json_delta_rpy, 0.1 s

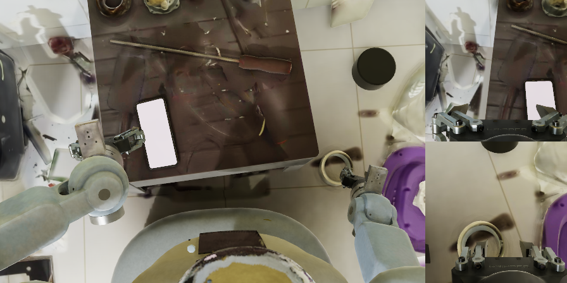R 260 -375 91, 41 -13 -90, -30 -95 0, 50. L 335 223 463, 44 8 -89, 17 -99 0, 103. Camera 121 20 1674, 15 -1 -99, -6 -100 0

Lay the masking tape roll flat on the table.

{"right": {"position": {"x": 0.1, "y": -0.5, "z": 0.5}}, "left": {"grip": 1.00}}
